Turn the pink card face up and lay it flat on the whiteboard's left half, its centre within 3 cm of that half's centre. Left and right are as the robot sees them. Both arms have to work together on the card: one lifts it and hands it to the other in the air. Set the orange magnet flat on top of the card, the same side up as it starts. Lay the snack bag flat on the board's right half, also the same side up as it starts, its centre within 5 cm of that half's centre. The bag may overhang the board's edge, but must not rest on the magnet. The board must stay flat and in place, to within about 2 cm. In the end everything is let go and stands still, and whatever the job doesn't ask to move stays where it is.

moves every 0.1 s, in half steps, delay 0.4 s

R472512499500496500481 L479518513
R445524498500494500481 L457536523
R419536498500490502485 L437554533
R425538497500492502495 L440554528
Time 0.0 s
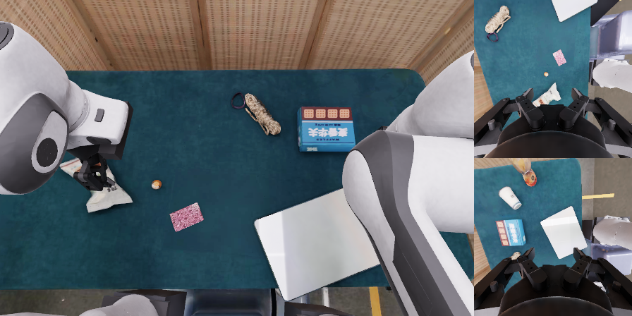C568 R560640291500600499489499401085e549556174 L434641303502600500492500400085e424556185

R421544496498492500500 L436560529
R419546496498494502500 L435562533
R411550496500492502500 L429566536
R425544497 L440556528
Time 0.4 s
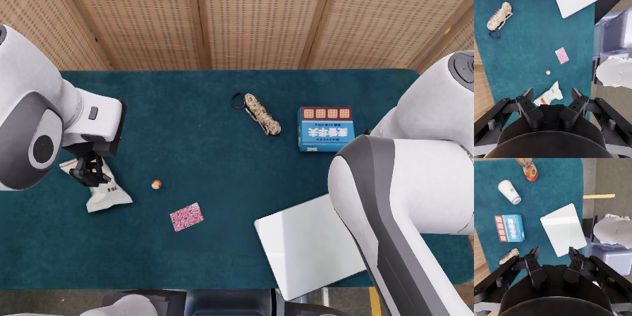C568 R552642291500600499494499400066e550556174 L429644307503600501493501400085e425554189

R423546496500494500500 L438558529
R421546496498494502500 L435558533
R411550496498492502500 L428562538
R425544497 L439552532
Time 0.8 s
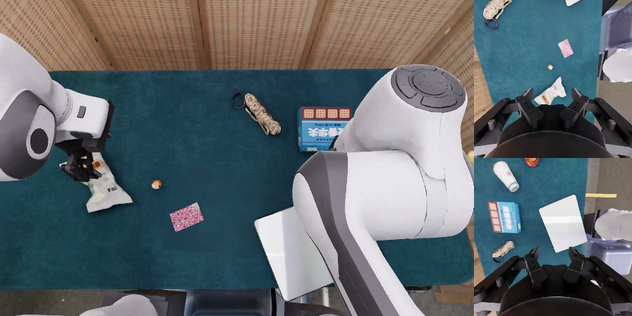C568 R541648291500600498499498400066e551555175 L420652311503600501493501400085e425551197

R423546496498494502500 L435554535
R419546498498494502500 L432556539
R411550496500494502500 L425560543
R425544497 L437552535
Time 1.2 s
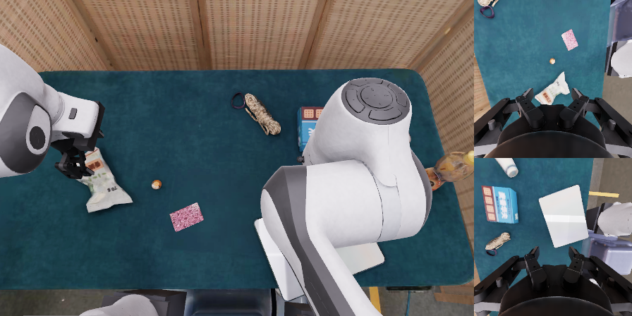C568 R530652290500600498505498400066e551553179 L412660315503600501493501400085e424549206

R423544496498494502500 L457538525
R419546496498494502500 L477522516
R409548498498492502500 L488510510
R421540498498494502500 L493504505
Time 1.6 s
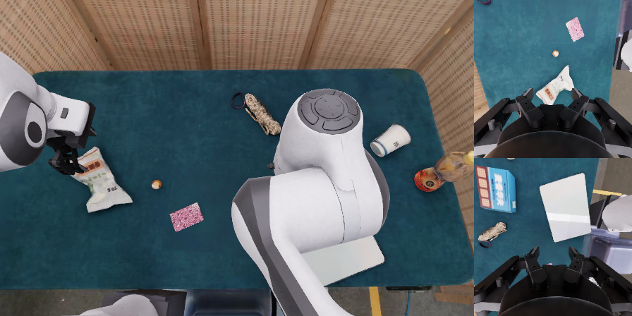C568 R519658290499600498509498400066e551552184 L403667320503600501493501400085e423548216

R417540499496494501500 L493502503
R414542501496494501500 L496504501
R404544501495494503500 L496504501
R418540502495494503500 L496504501
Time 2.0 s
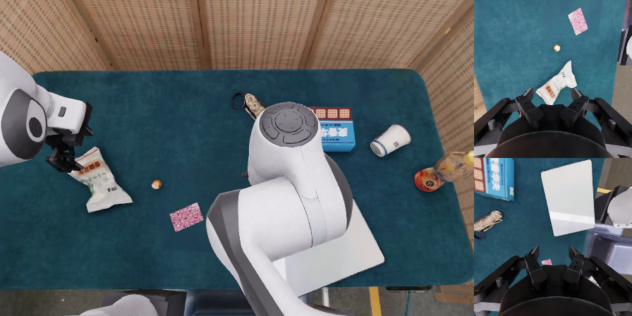C568 R508663289499600498514498401066e550550190 L401669322502600500493500400085e422547221

R415542499495494503500 L496504501
R413544501495494503500 L496504501
R405548499498494502500 L496504501
R419542500498494502500 L496504501
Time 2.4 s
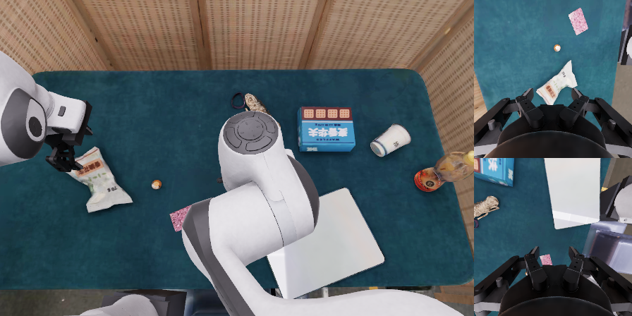C568 R498668288499600497519497402066e547548198 L401669322502600500493500400085e422547221

R417544499496494501500 L496504499
R414544501498492500500 L496502499
R408548504498492500500
R420542502498494500500
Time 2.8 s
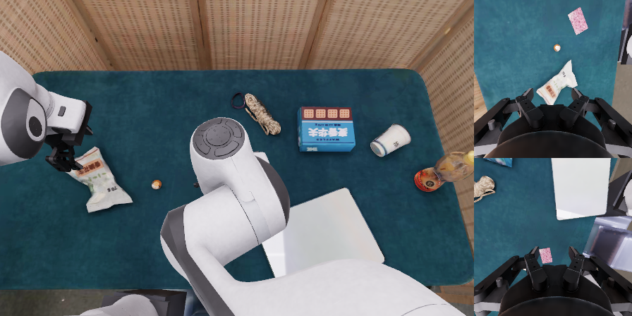C568 R486673288498600496523497403066e544548206 L400669322502600500492500400085e422547222

R418546502498492500500
R416550503498490500500
R408554502498490500500
R421548500496492501500
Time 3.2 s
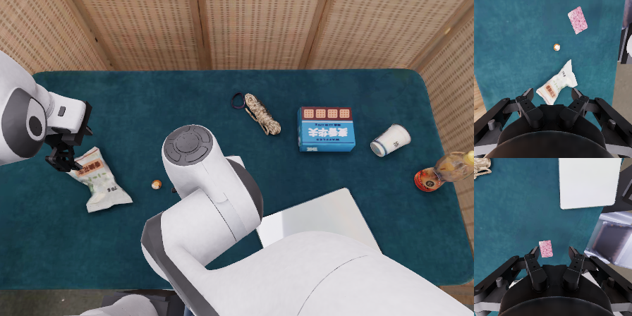C568 R475677287498600495528496404066e540548216 L400669322502600499492500400085e422547222

R429562499496492501500
R437576503498492502500
R438586503498490500500
R449574501498492500500
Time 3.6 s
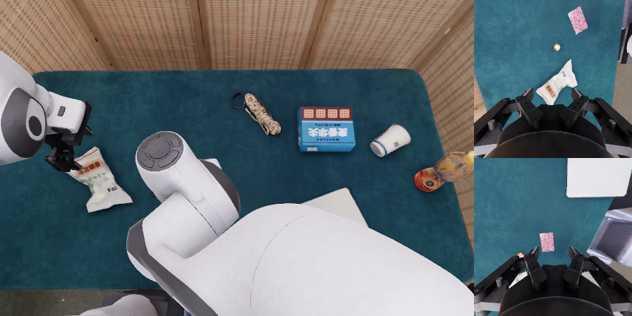C568 R465683287498600495533496406066e536551226 L400669322502600499492500400085e422547222

R463572501
R479566506
R487562506
R491556504500500500500
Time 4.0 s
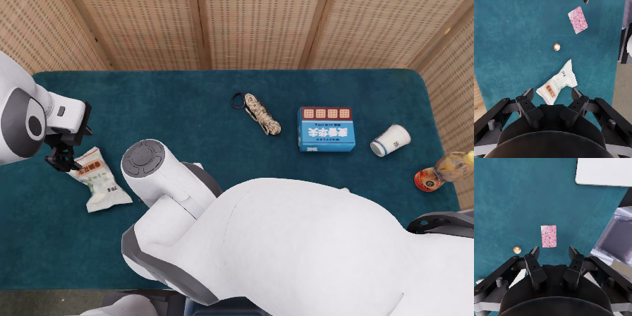C568 R457692287498600494538495408066e532554236 L400669322502600499492500400085e422547222

R491548503
R491540503
R491534504
R491532504
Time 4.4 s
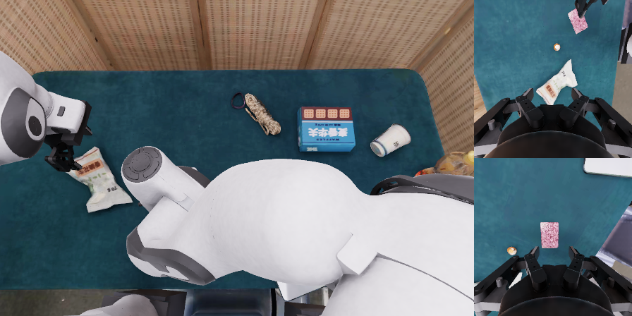C568 R456699287498600493539494408066e529558243 L400669322502600499492500400085e422547222

R491532503502500500500
R491532503
R492528501
R492522501
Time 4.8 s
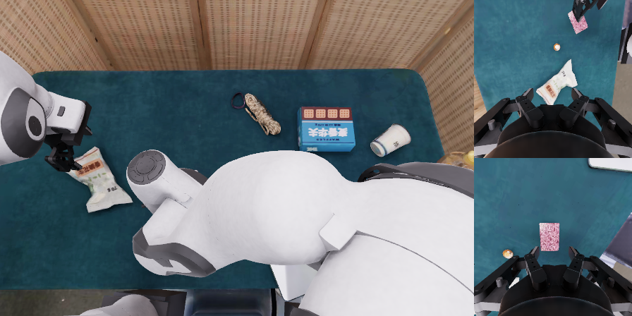C568 R456703287498600492540494408066e527560247 L400669322502600499492500400085e422547222

R491516503
R491512503
R493510503
R493512503
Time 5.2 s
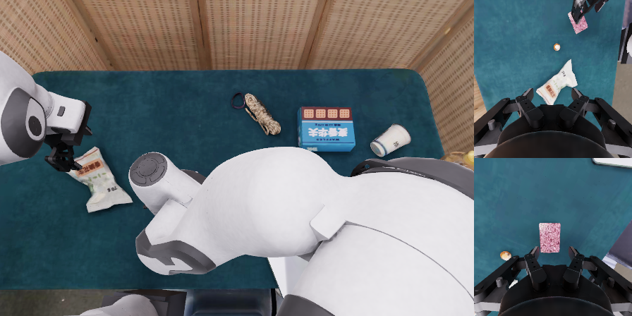C568 R456706287498600492540494409066e527562248 L400669322502600499492500400085e422547222

R494512501
R494512501
R494512501
R494512501
R494512501
R494510501
R496508501
R498504502
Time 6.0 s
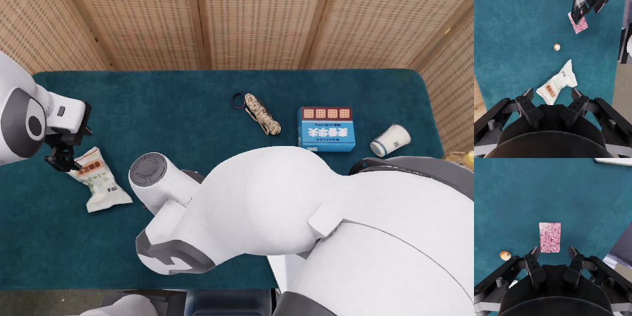C568 R455706287498600493540494409066e526562249 L400669322502600499492500400085e422547222

hold
hold
hold
hold
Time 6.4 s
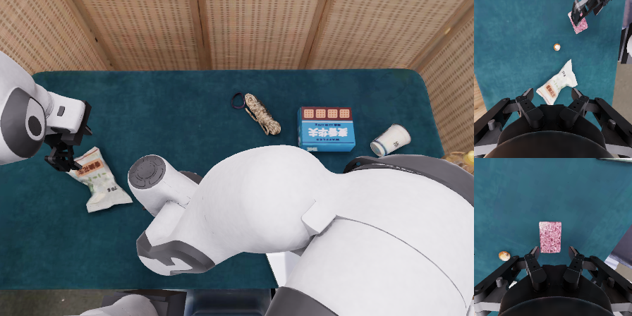C568 R454708287498600493540494408066e525563249 L400669322502600500492500400085e422547222

hold
R497516504505500497500
R497528508509500496500
R492538509511502496500
R491534504509502497500
R493530503
R497524504
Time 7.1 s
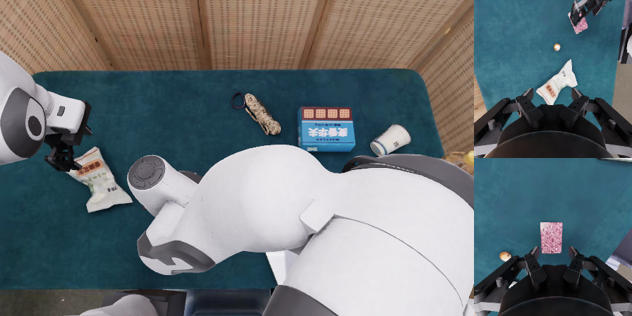C568 R455709288499600496540496408066e524564250 L400669322502600500492500400085e422547222

R499520506
R499520506
R499518504
R497516504
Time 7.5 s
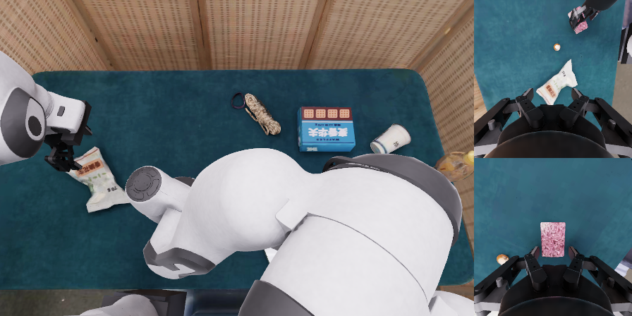C568 R454714288500600499539499408066e521566251 L400669322502600500492500400085e422547222

R498514502
R498506502
R498504502
R498504502
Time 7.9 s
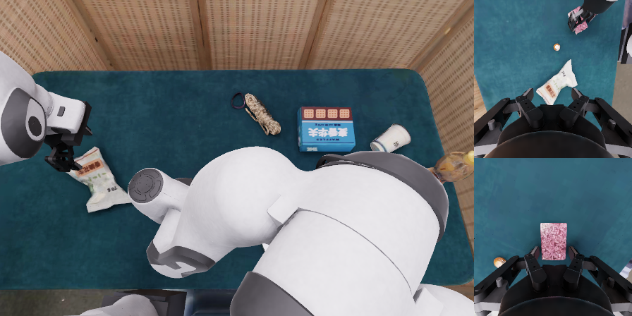C568 R454716288500600499539499408066e520567252 L400669322502600499492500400085e422547222

R498504502
R498504502
R498504502
R498504502
R498504502
R498504502
R498504502
R498504502
R498504502
R498504502
R498504502
R498504502
R498500502500500500480
R498496502500500500480
R500494500498500500483
R503498496498500500493
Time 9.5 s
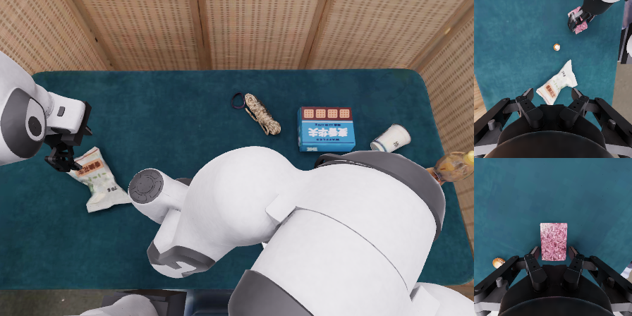C568 R454716288500600499539499408066e519567252 L400669322502600499492500400085e422547222

R505498497498500500494
R504498499498500500494
R504468499 L516500499500500490500
R504438499 L531498497500500480500
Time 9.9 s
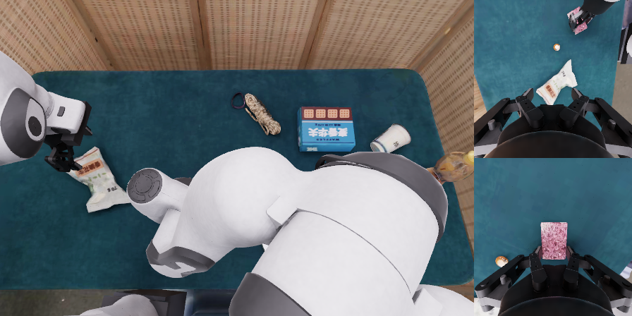C568 R453716289500600500539500408053e520567252 L400669322502600499492500400085e422547222

R505408497 L545498498499498469500
R511414496 L538496501500498476500
R525404498496500501490 L546494502499498469500
R538404501493500507490 L558494502500498464500
R545418498493498507490 L554494504500498465500
R553426501491500519490 L558492506501498462500
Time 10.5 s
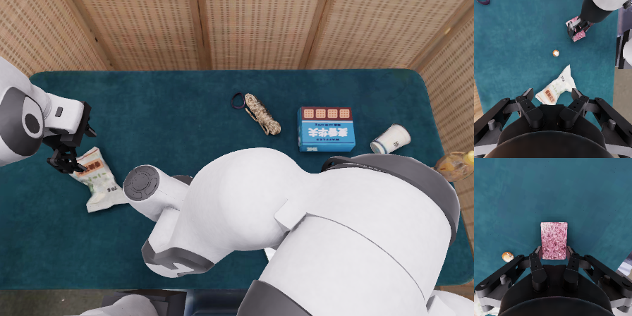C568 R451709290498600501538502407053e522564249 L404669321512599499492500400085e422547222

R555434500491502529490 L566490506500498457500
R558438502489504541490 L574490507499498451500
R563440511492504545490 L578490508499496449500
R568444516493506548490 L577494510497496447500
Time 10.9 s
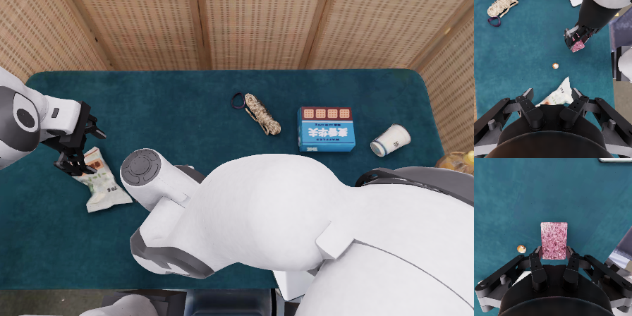C568 R452697293492600499536502407053e529559244 L412669319528596498493500400085e421548221

R568444518495506548490 L575498511497496447500
R564444518497504548490 L573500513497498449500
R559444513495502550490 L571502513497498449500
R553440510493502552490 L571504515497498449500
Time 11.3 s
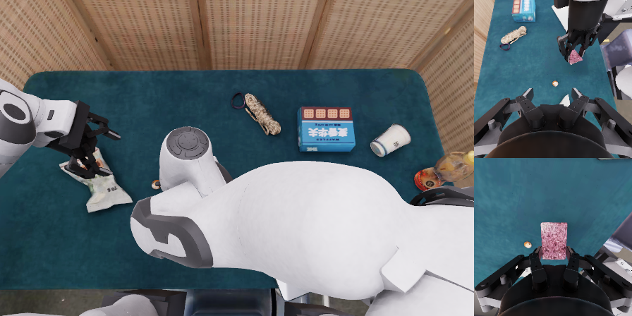C568 R457689295469595492530502405053e536554238 L425667317553585498495502400085e420548222

R547438510495504552490 L569504514497496449500
R547438512494504554490 L567506514497496451500
R544436514494504556490 L567508514497496451500
R542436514496506556490 L567508514497496451500
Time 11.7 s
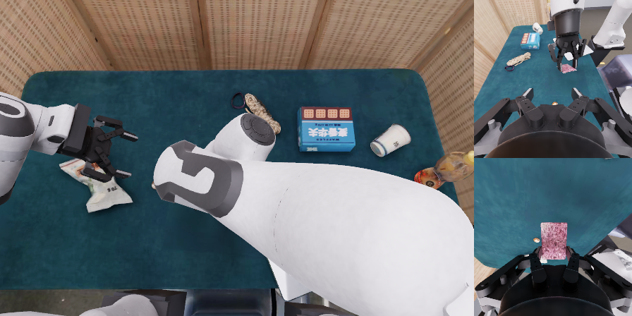C568 R466682301446583491523505403053e540551232 L437665316574567498496502400085e419548228

R542434518496508558490 L566510516497496451500
R540434517496508558490 L566512516495496450500
R537432519498508558490 L564516516495496450500
R535434522498510558490 L564518516497498451500
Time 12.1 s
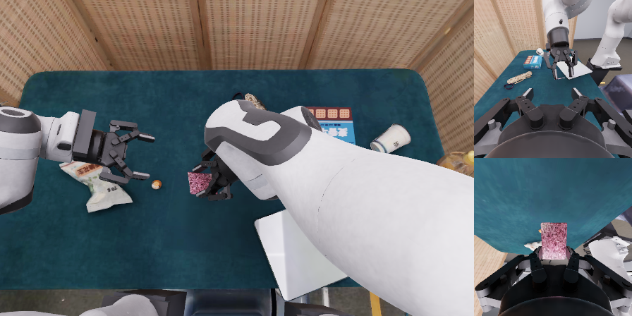C568 R473674305426567490517504402053e544550231 L449662315590544499497502400085e420549236

R534436526497510560490 L564522516497498451500
R530440526498510558490 L574524517496498465500
R527442529500510555490 L582528517496498477500
R519448530501510549490 L580524516496498487500
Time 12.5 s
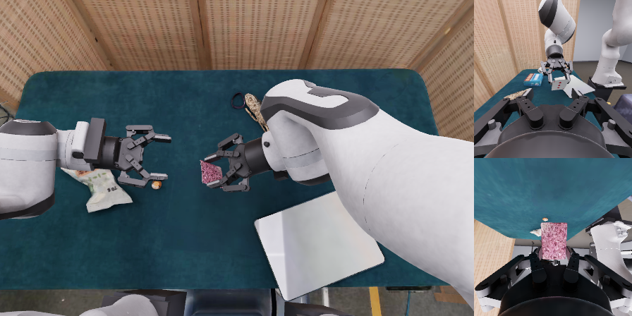C568 R480666308411546491511502401053e549551233 L460660314598517500500501400085e422552248

R518446534502510547490 L581518515497500493500
R517446531502510545490 L573514513
R517448531504510543490 L563516511
R513454529506508536490 L547522509
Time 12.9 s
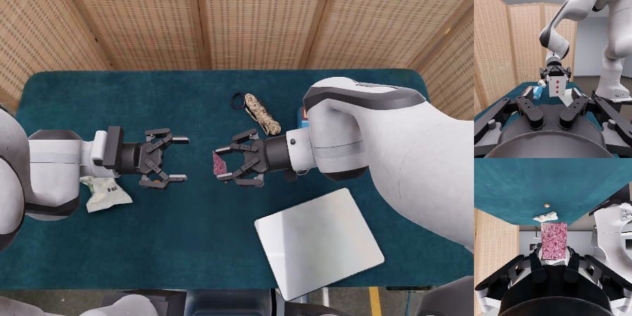C568 R486660311403524494506498400053e554552238 L471661314600501500500500400085e425556258

R506464523507508528490 L539526509497496506500
R501470518509506520490 L533526508497496506500
R498472514511506516490 L531526508497494506500
R496472511512504512490 L529524507497496506500
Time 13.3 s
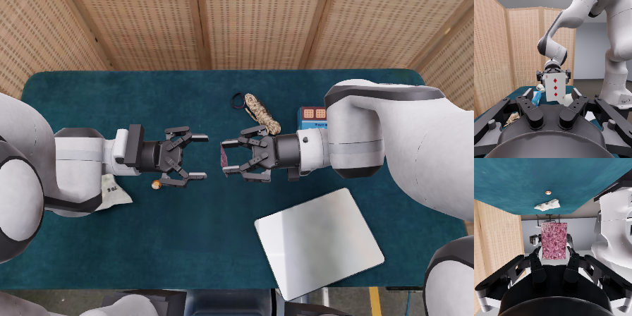C568 R489656313400508496504495400053e558555243 L481659315600497498498501400085e428557259

R498472512512504512490 L527524507497496508500
R498472512512504512490 L525524507497496508500
R496474509512504512490 L525522507497496506500
R496474509510504512490 L521520506497496506500
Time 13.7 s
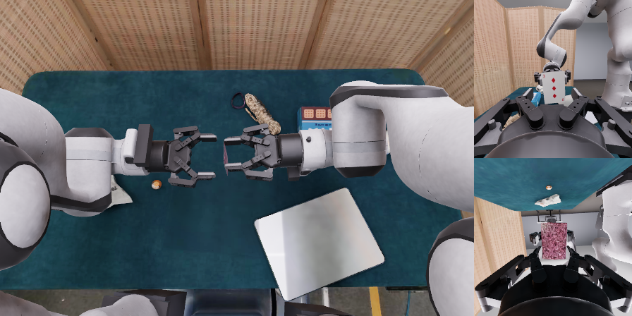C568 R490656314400505497503495400053e559556245 L485660315600497499499501400085e429557259

R496474509510504512490 L515520507497496506500
R496474509510504512490 L511522506497496506500
R496474509510504512490 L507522507497494506500
R496474509510504512490 L507522507497494506500
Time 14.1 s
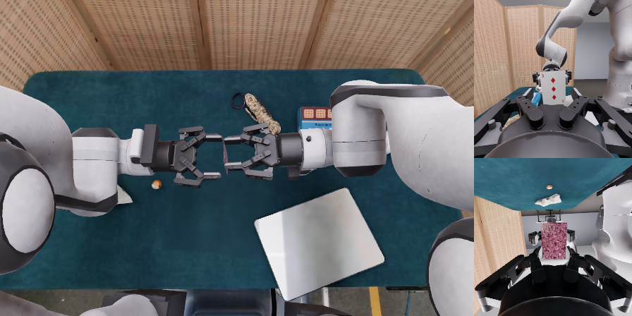C568 R490655314400505497503495400053e559556245 L488660315600497498498501400085e430557259

R499480508508504510490 L507522507497496508500
R501488506507504507490 L507522505497496508500
R502494502504502503490 L507520505499496506500
L507520505497496506500
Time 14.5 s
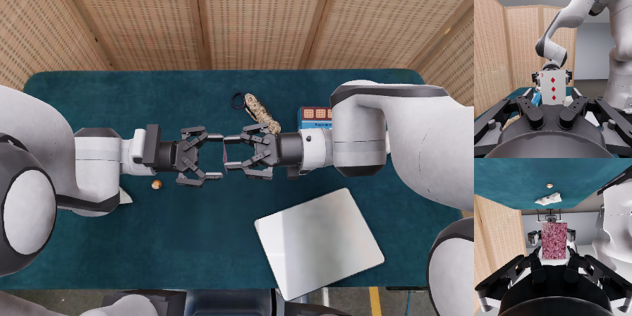C568 R489654315400503497503497400053e560556245 L489660315600497499499501400085e430557259

L507520505497496506500
R498496500 L507520505497496506500
R498496500 L507520505497496506500
L507520505497496506500
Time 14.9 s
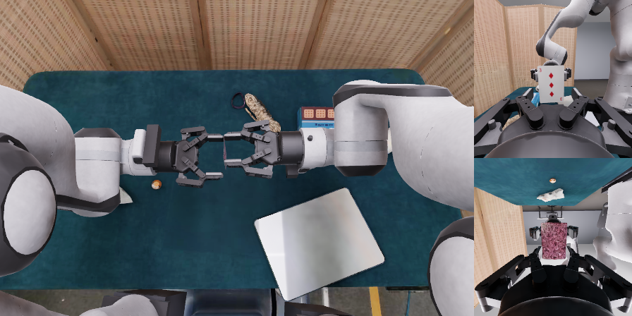C568 R490653315400501498502499400053e560556245 L489660315600497499499501400085e430557259

L505516505497496506500
L504512503
L502506502
L500504502
hold
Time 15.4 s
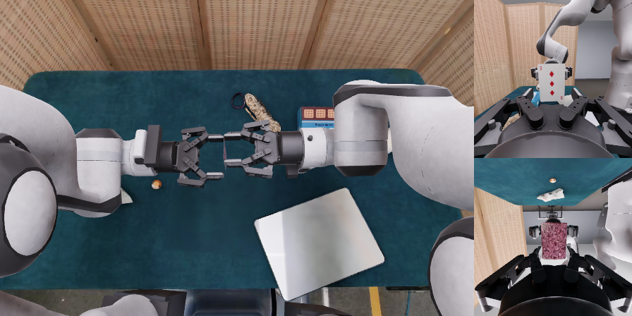C568 R489653315400500498502499400053e560556245 L490662315600499500500500400085e431557259

hold
hold
hold
hold
